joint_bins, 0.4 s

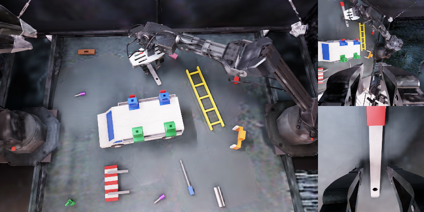R joints -28 52 -43 0 80 37, 253 35 14, 1 0 -100, 44 -90 0, 35. L joints 15 -41 -1 4 84 -91, 69 250 475, 26 -71 -66, 16 -64 75, 27. Camera -188 29 822, 34 -2 -94, -3 -100 1

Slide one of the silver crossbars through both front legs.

128 128 128 128 128 127 111 128 128 128 128 128 128 101
